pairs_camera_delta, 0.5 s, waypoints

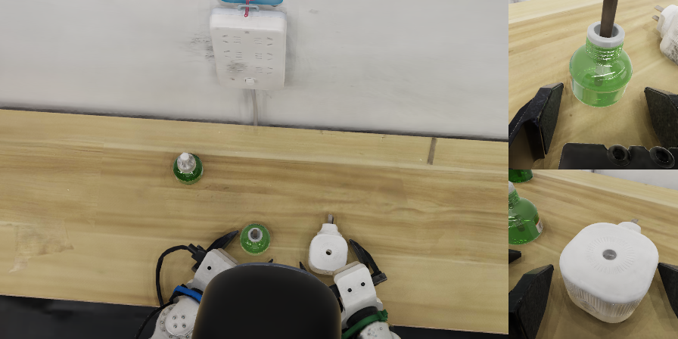R 110 132 1164, -38 -71 60, 91 -39 11, 77. L -5 123 1175, 59 -56 58, 77 61 -19, 62. Camera 1175, 0 -28 -96

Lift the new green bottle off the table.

R: position x=-14 y=-33 z=-76 rotation rx=-6.7 ry=+2.4 rz=-8.9 grip=-8 | L: position x=-64 y=-13 z=-37 rotation rx=-1.6 ry=-4.6 rz=-10.1 grip=+6
